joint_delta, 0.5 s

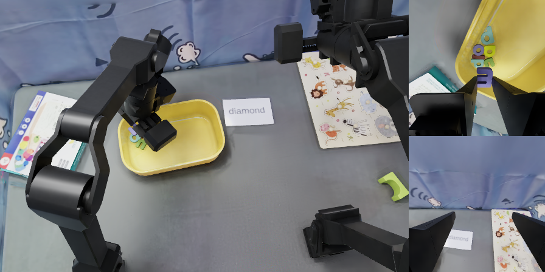R joints 1 71 73 -44 1 0, 354 -231 283, 75 -2 -66, -1 -100 2, 85. L joints -23 108 82 -70 -12 32, 308 137 84, -3 23 -97, -83 -54 -10, 19. Camera -22 42 784, 37 -7 -93, -16 -99 1

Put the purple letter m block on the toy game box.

L721552561494502724495
